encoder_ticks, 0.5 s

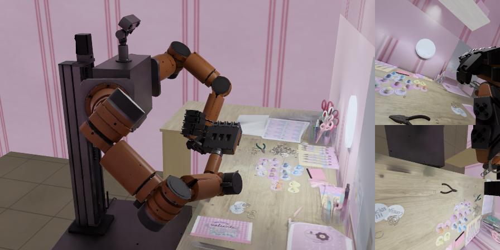R joints 136 -62 22 71 -142 -50 16, 463 -59 184, -5 59 -81, -71 -59 -39, 21, tips -96 -78 144, -92 -108 144, -58 -111 140, -37 -90 43, -19 -109 34. L joints -146 -86 -127 -69 -68 -95 102, 418 -47 214, 83 -55 -9, -14 -37 92, 25, tips -97 81 143, -87 103 145, -62 117 141, -37 91 42, -18 109 34. Torso joints 441. Base. Camera 582 -1640 856, -15 93 -34, 99 16 0
3594,1338,2303,2852,429,1483,2227,21,-96,-78,144,-92,-108,144,-58,-111,140,-37,-90,43,-19,-109,34,383,1068,607,1266,1273,962,3204,25,-97,81,143,-87,103,145,-62,117,141,-37,91,42,-18,109,34,441,0,0,2048

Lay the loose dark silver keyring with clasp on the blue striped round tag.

3594,1338,2303,2852,429,1483,2227,20,-96,-78,145,-92,-108,145,-58,-111,140,-37,-90,43,-19,-109,34,386,1077,597,1247,1287,976,3216,24,-97,81,143,-87,103,145,-63,118,142,-37,91,41,-18,109,35,441,0,0,2048
